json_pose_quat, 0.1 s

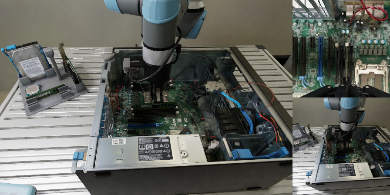R 392 -32 58, 3 0 -100, -100 1 -3, 3. Camera 764 -92 485, -69 6 -72, 7 100 1
{"arm": {"position": [0.392, -0.032, 0.058], "rotation": [0.013, -0.704, 0.710, -0.010], "gripper": 0.003}}

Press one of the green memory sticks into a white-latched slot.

{"arm": {"position": [0.392, -0.032, 0.055], "gripper": 0.000}}
